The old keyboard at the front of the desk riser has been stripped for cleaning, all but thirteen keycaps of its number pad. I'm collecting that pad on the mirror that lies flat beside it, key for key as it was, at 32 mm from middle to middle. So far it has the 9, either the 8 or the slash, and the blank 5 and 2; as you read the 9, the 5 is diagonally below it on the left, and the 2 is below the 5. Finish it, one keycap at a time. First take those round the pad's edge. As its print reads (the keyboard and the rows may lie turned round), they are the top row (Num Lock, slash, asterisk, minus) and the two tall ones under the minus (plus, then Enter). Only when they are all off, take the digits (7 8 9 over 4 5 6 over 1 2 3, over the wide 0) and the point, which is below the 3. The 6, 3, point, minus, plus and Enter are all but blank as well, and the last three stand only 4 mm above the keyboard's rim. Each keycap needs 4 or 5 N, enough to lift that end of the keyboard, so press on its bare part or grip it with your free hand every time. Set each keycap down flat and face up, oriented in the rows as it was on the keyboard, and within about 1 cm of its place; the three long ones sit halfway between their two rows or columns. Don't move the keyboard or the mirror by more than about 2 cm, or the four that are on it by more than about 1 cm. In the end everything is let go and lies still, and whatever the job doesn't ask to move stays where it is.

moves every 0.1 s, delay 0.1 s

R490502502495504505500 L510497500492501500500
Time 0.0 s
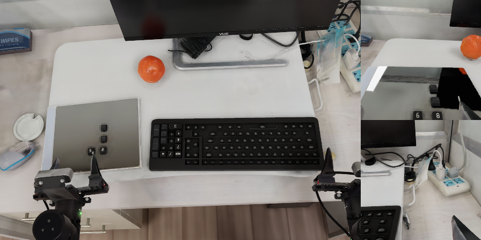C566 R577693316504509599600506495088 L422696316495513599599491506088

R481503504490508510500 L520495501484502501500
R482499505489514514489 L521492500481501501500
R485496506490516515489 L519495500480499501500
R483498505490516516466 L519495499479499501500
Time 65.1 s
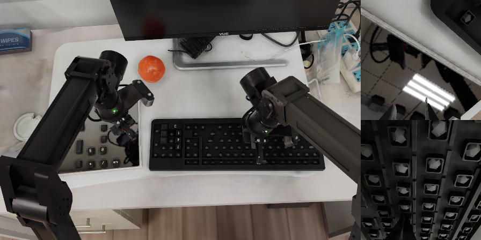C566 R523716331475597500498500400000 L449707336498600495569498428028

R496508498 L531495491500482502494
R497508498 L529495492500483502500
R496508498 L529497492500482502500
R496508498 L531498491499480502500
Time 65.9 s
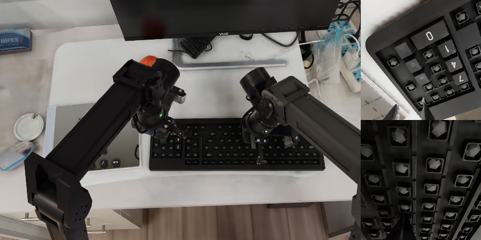C566 R523716331475597500498500400000 L471706330498600494592499460023

R497508498 L518500495499485501500
R496508498 L515500496499484502500
R496508498 L514501496500485502500
R497508499 L509500497500490501500
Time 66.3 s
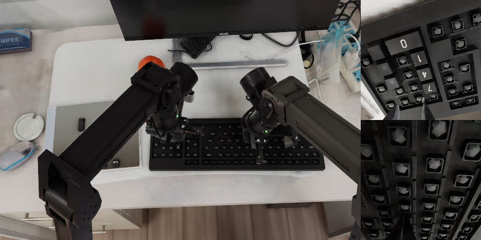C566 R523716331475597500498500400000 L478706328498600493597500476023

R497508498 L506500498500487501500
R496508498 L506501499500485501500
R496508498 L506502499500485501500
R497508498 L503504500500490501500
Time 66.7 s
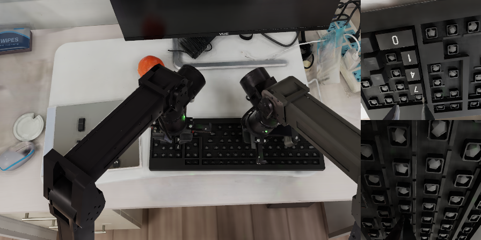C566 R523716331475597500498500400000 L481707327499600492600501493023

R497508498 L501505501501494501500
R496508498 L500507500501497501500
R496508498 L500506500
R497508498 L499503501
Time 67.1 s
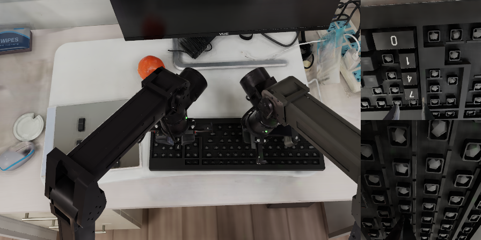C566 R523716331475597500498500400000 L481710326499600491600501497023

R497508498
R496508498 L499499502
R497508498 L499498502
R496508498 L499498501
R497508498
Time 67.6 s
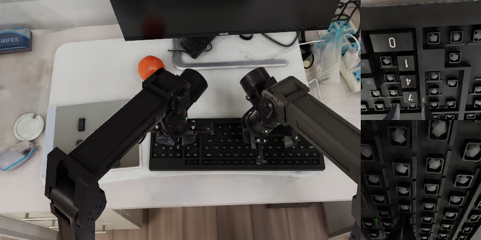C566 R523716331475597500498500400000 L481710326499600492600501497023

R497508498
R496508498
R496508498
R497508498
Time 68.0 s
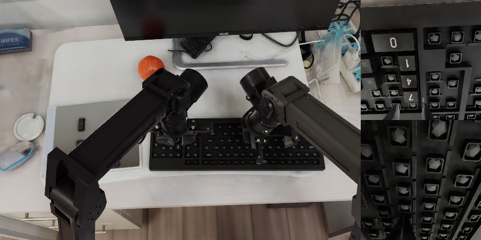C566 R523716331475597500498500400000 L481710326498600492600501497023

R497508498
R496508498
R497508498
R497508498 L500504500
R497508498 L500510500
R496508498 L500512500
R496508498 L501512500
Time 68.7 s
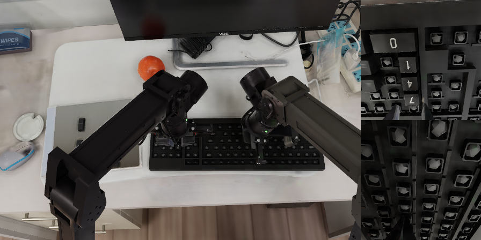C566 R523716331475597500498500400000 L481712326498600492600502497023

R497508498 L501510501
R497508498 L501508501
R496508498 L500506500
R497508498 L500505500
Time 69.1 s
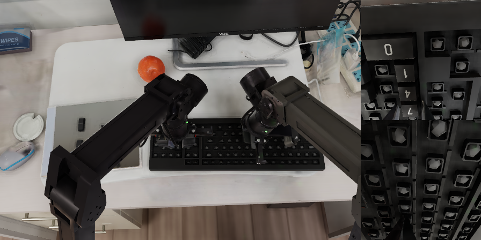C566 R523716331475597500498500400000 L481715326498600492600501497023

R497508498 L500503500499499500477
R496508498 L500502500499499500477
R496508498 L500502500499499500486
R496508498 L500502500499499500486
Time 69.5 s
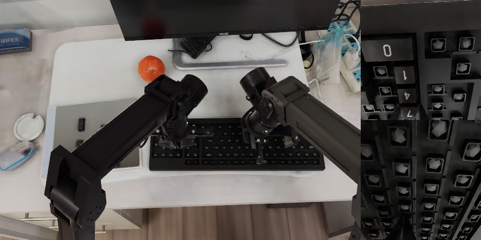C566 R523716331475597500498500400000 L481715326499600492600501498015

R496508498 L500502500500500500486
R496508498 L500499500
R497508498 L500495501
R497508498 L500491501
R496508498 L500486501
R497508498 L500480502
R497508498 L499478500
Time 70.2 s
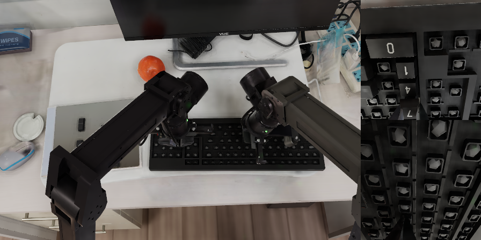C566 R523716331475597500498500400000 L481711327499600492600501498015

R496508498 L499485499
R497508498 L499494498
R497508498 L499498499
R496508498 L500498500
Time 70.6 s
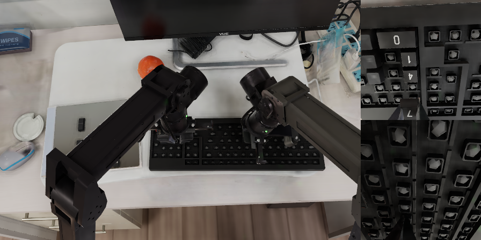C566 R523716331475597500498500400000 L481708327498600492600501498015

R496508498 L500498500
R497508498 L500498500
R496508498
R496508498
R497508498
R497508498
R497508498
R497508498
R496508498
R496508498 L485497499500499500490
R497508498 L470495499501498500490
R496508498 L473496501
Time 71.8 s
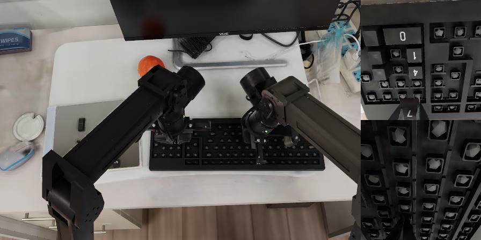C566 R523716331475597500498500400000 L476706326499600492600501499015

R496508498 L474500501502499500490
R497508498 L470504500
R497508498 L464503501502499500490
R496508498 L463504502
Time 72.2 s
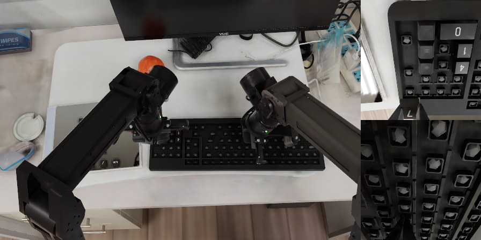C566 R523716331475597500498500400000 L464705326499600494600501503015

R496508498 L463505501
R497508498 L464506501502501500490
R496508498 L464509501
R496508498 L465511502502500500490
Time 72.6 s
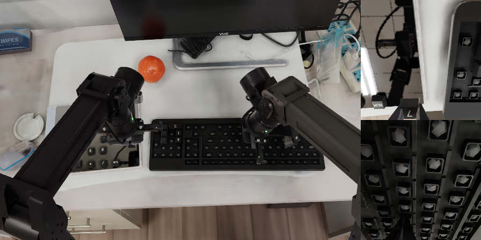C566 R523716331475597500498500400000 L449707326500600495600500504015

R497508498 L472511502
R497508498 L481513502502500500490
R497508498 L487517501
R496508498 L493517502
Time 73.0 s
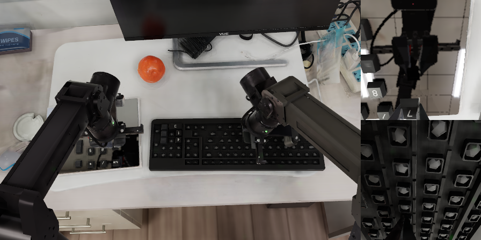C566 R523716331475597500498500400000 L441712326500600497600500504015

R496508498 L497514502
R496508498 L500511502
R496508498 L500509501
R497508498 L500507502
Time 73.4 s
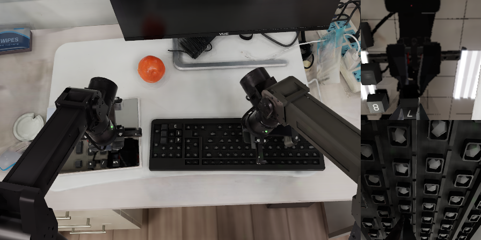C566 R523716331475597500498500400000 L440715326500600498600500504015

R496508498 L500507501
R496508499 L500506500500500500514
R497508498 L500505500500500500509
R496508498 L500504500500500500505
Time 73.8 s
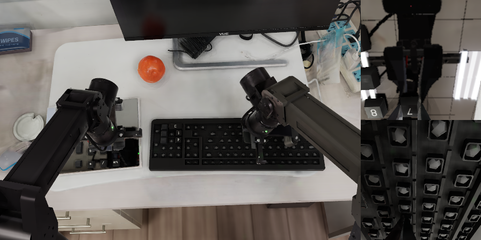C566 R523716331475597500498500400000 L440716326500600498600500504025

R496508498 L500503501
R497508498 L500502500
R497508498
R497508498 L500493500
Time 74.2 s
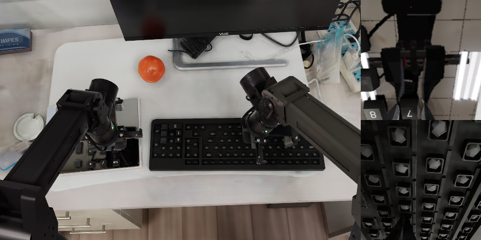C566 R523716331475597500498500400000 L440716326500600498600500504024

R497508498 L501483500
R496508498 L514480502498501500500
R497508498 L527482502497502500500
R497508498 L533486501497501500500
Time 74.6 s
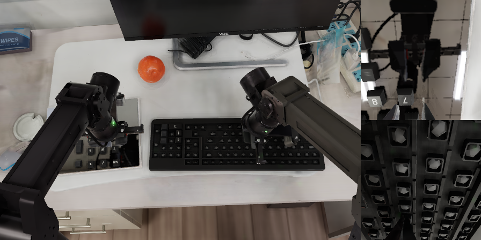C566 R523716331475597500498500400000 L445710328500600498600500502024

R496508498 L534490501497500500500
R497508498 L536493502
R497508498 L537495502498500501500
R496508498 L524496501
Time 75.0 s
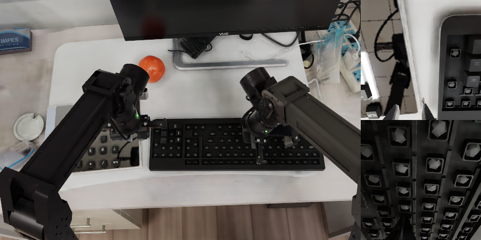C566 R523716331475597500498500400000 L459707329500600496600500500024

R497508498 L523498501498499501500
R497508498 L528498503
R496508498 L534499502498500500500
R496508498 L524499501
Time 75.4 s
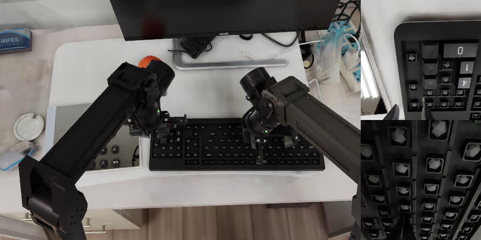C566 R523716331475597500498500400000 L470706331499600495600501499024

R497508498 L519500500498500500500
R497508498 L519501500
R496508498 L519502500498500500500
R496508498 L515502500
